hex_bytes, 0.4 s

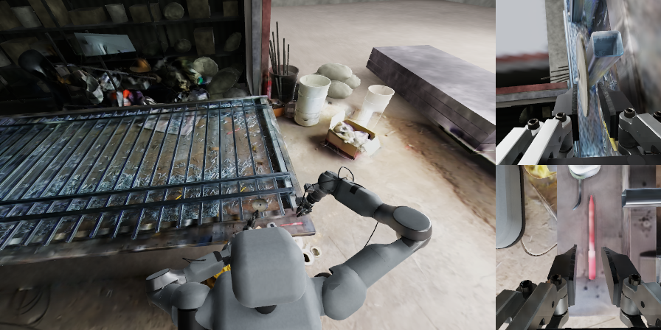R 254 1017 590, -34 94 -3, -9 0 100, 24. L 23 1078 645, 42 9 90, -4 100 -9, 18. Camera 1153, -2 71 70, 100 3 0

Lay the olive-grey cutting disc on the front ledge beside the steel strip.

800800800800800800C127FD7F482D81A7F6807FFF
